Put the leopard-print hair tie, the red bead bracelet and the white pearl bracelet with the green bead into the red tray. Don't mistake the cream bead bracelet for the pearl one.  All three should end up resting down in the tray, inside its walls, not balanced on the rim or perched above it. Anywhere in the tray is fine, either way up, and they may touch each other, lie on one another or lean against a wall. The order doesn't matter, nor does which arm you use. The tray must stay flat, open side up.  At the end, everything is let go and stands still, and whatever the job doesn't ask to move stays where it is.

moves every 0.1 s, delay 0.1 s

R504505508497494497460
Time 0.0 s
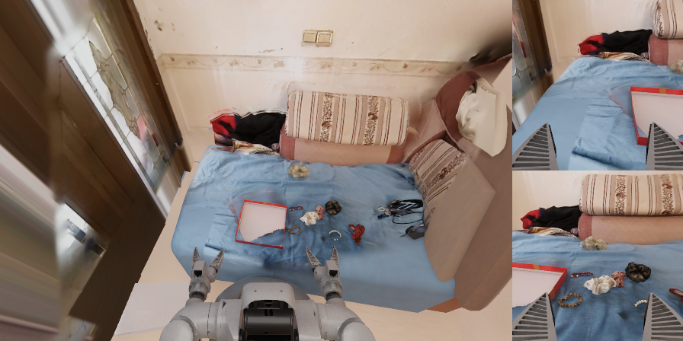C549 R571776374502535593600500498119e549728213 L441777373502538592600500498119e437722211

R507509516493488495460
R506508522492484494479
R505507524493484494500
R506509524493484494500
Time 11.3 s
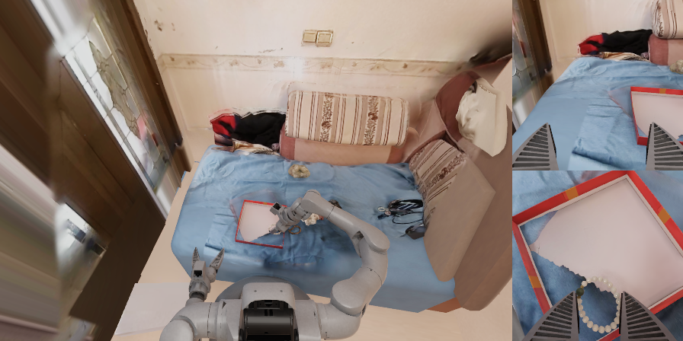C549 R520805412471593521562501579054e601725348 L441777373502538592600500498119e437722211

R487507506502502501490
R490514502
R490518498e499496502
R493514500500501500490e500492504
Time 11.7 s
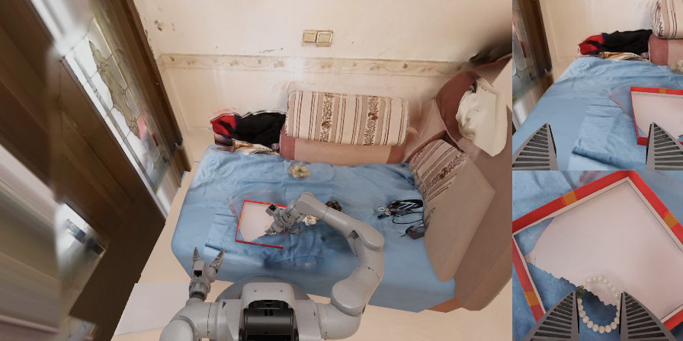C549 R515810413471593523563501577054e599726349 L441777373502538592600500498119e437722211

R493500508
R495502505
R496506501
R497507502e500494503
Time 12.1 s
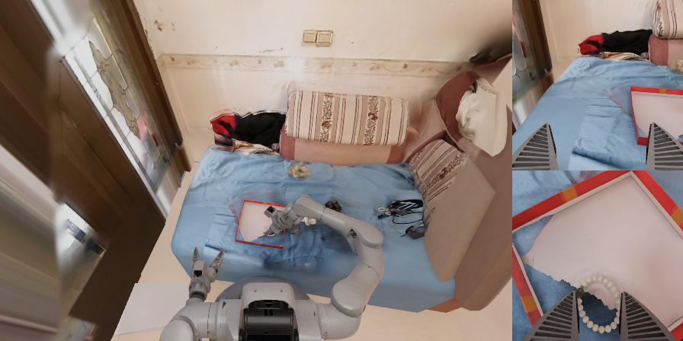C549 R513813414471593523564501576054e599725350 L441777373502538592600500498119e437722211

R498507501e500493503
R496500505
R496501502
R498503501
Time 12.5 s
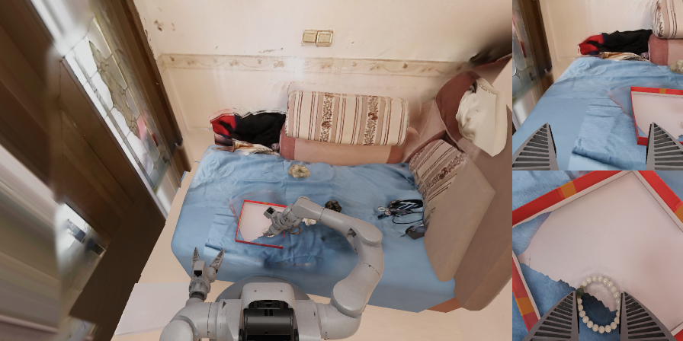C549 R513815414471593524565501576054e599723350 L441777373502538592600500498119e437722211

R499503501
R499503500500500500516e500494502
R498502500500500500516e500493503
R497496504501500500512
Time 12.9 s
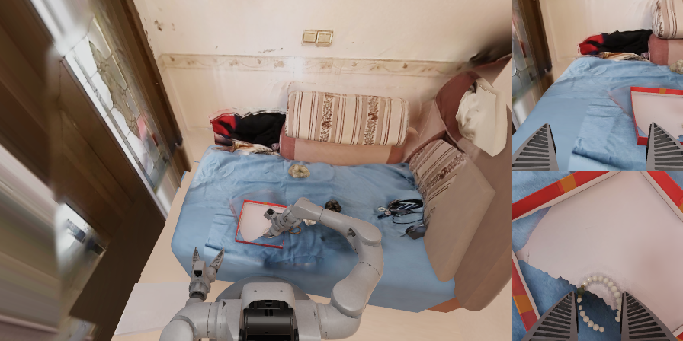C549 R513817413472593523565501576062e599723350 L441777373502538592600500498119e437722211

R497497502
R498499501
hold
hold
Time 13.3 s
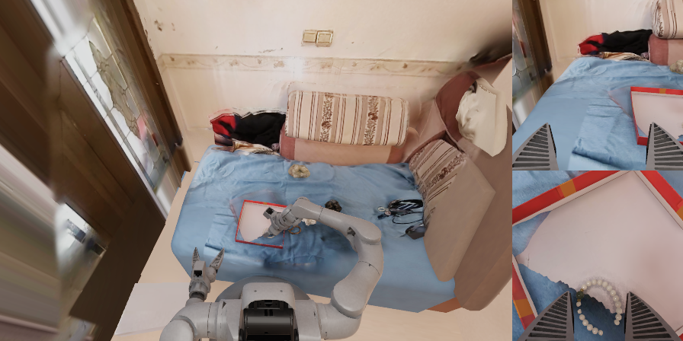C549 R512816414472593524565500576069e599721351 L441777373502538592600500498119e437722211

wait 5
R504489500
R508478501
R515471504500494501500
R520469505501487501500
R527473506501484500500
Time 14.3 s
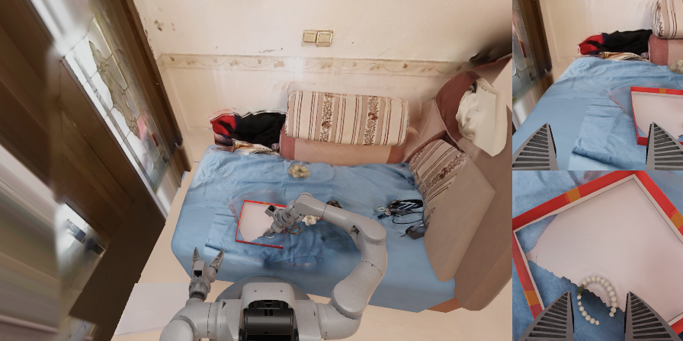C549 R515808414469593521559501581069e602717350 L441777373502538592600500498119e437722211

R531479504501482499500
R533486505501482500500
R531488507501482501500
R532494508501482501500
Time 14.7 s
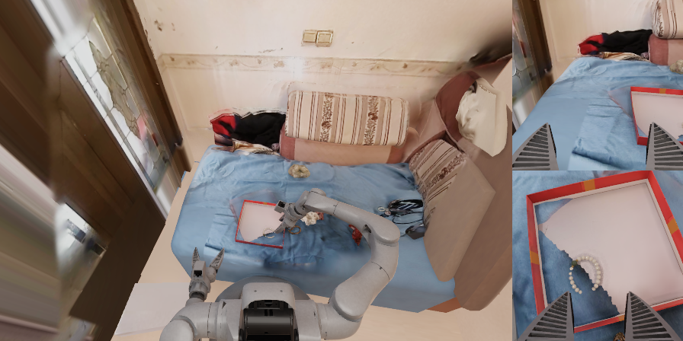C549 R528803414466593512536501593069e609709347 L441777373502538592600500498119e437722211

R532498509501482501500
R531504507501481501500
R528508506501482501500
R517506504501489501500
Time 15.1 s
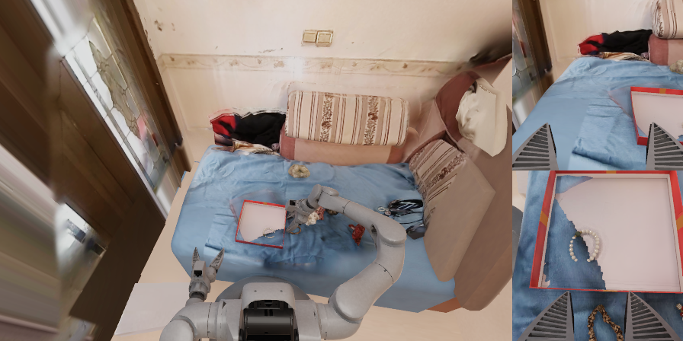C549 R541804416463593503510501600069e613706344 L441777373502538592600500498119e437722211

R512509502500491501500
R513513500500490500500
R512514500500491500500
R508511499500492500500
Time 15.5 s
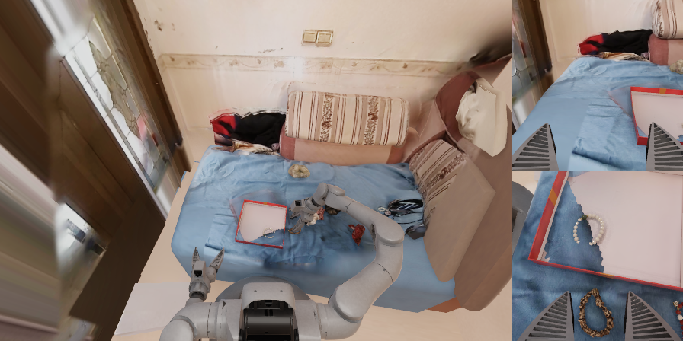C549 R547807418462593499496500600069e613708344 L441777373502538592600500498119e437722211

R506509498500494500500
R504508498499497500500
R504508498499498500500
R504508498
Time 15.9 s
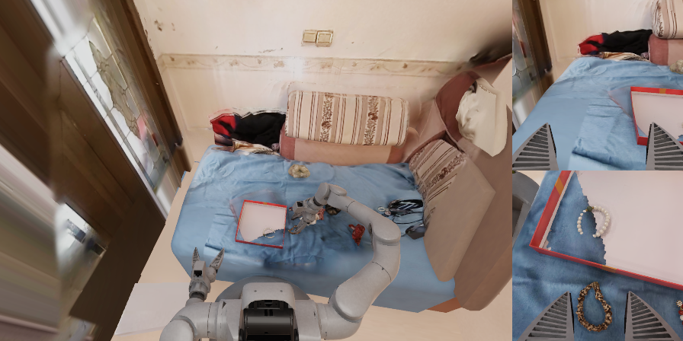C549 R549810418462592496490500600069e612709344 L441777373502538592600500498119e437722211

R504507498500498499500
R504507498
R503507498500498500500
R503506498
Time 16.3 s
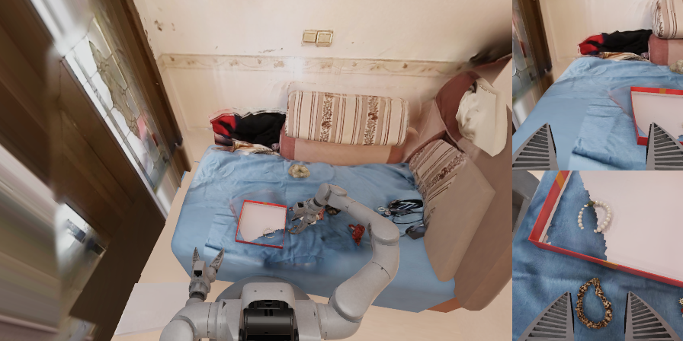C549 R551812418462593496488500599069e611710345 L441777373502538592600500498119e437722211

R502504498
R501503498e499496502
R501503498e499496502
R498497503
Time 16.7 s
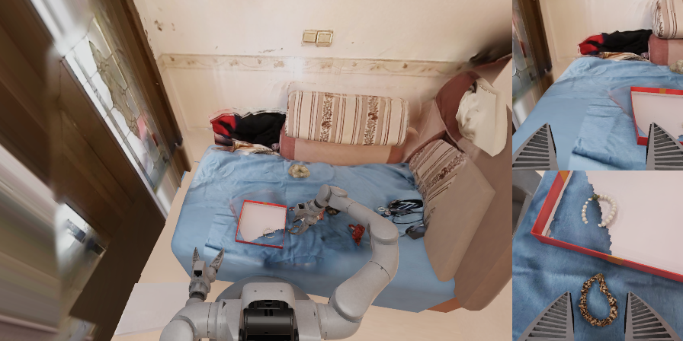C549 R552814417463593495488501599069e611710345 L441777373502538592600500498119e437722211

R498498502
R498499501
R498499501
R498499500
R498499500
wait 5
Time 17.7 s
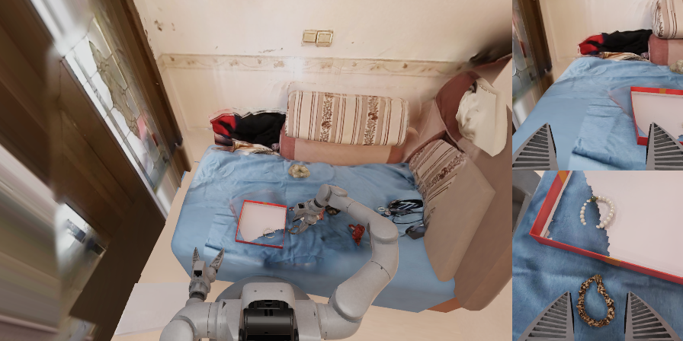C549 R552813418463593495487500599069e611710345 L441777373502538592600500498119e437722211

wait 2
R500502499
R501504498
R501505496
R502507496
R502509496
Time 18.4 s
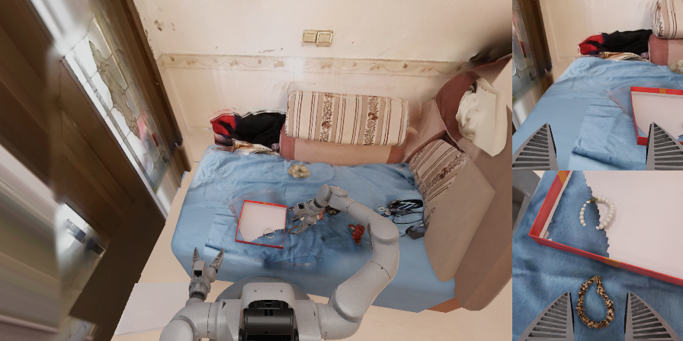C549 R551814418462592496487499599069e612710344 L441777373502538592600500498119e437722211

R502509497
R502509497
R502509497
R502509497
